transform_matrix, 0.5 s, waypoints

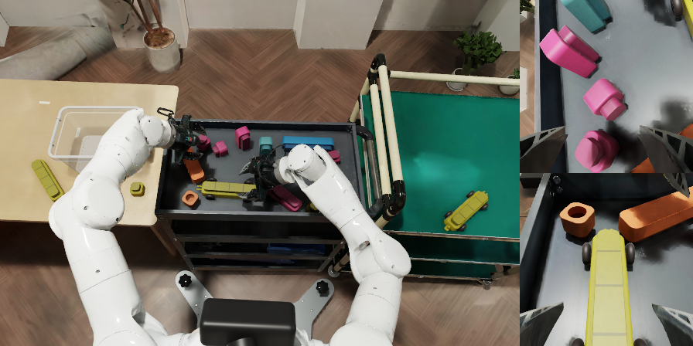R 500 44 148, 3 74 -68, 100 -2 1, 68. L 620 184 184, 33 -50 -80, -89 13 -44, 56. Camera 8 -3 1199, 45 0 -89, 4 -100 3
right matrix: 0.007 1.000 0.025 0.500 0.677 -0.023 0.736 0.044 0.736 0.012 -0.677 0.148; gripper: 0.068
left matrix: -0.326 -0.887 0.327 0.620 -0.858 0.133 -0.496 0.184 0.396 -0.443 -0.805 0.184; gripper: 0.056

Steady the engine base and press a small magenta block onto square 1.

left matrix: 0.228 -0.887 0.401 0.644 -0.808 -0.402 -0.430 0.202 0.543 -0.226 -0.808 0.183; gripper: 0.057
